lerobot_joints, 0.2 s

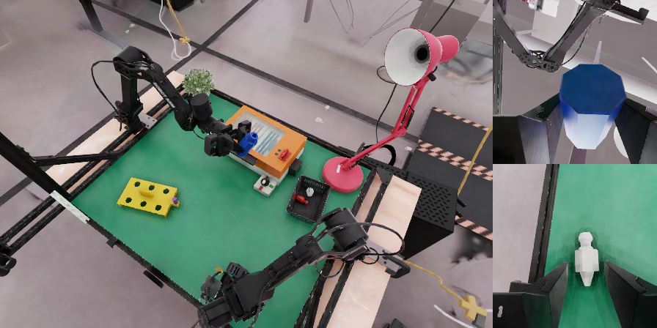R joints 60 114 66 -24 23 50, -321 -196 20, -6 50 -87, 99 11 0, 32. L joints 10 112 52 68 20 160, 31 -64 247, -17 -98 14, 93 -20 -31, 38. Camera -389 -344 914, 46 31 -83, 55 -83 0
{"right_j1.pos": 60.5, "right_j2.pos": 114.0, "right_j3.pos": 66.4, "right_j4.pos": -23.6, "right_j5.pos": 23.3, "right_j6.pos": 50.3, "right_grip.pos": 40, "left_j1.pos": 10.0, "left_j2.pos": 111.8, "left_j3.pos": 51.9, "left_j4.pos": 67.8, "left_j5.pos": 19.6, "left_j6.pos": 159.5, "left_grip.pos": 48}

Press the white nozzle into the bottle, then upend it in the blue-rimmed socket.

{"right_j1.pos": 60.0, "right_j2.pos": 114.6, "right_j3.pos": 66.3, "right_j4.pos": -22.5, "right_j5.pos": 23.0, "right_j6.pos": 49.4, "right_grip.pos": 41, "left_j1.pos": 10.0, "left_j2.pos": 111.8, "left_j3.pos": 51.9, "left_j4.pos": 67.8, "left_j5.pos": 19.6, "left_j6.pos": 159.5, "left_grip.pos": 0}
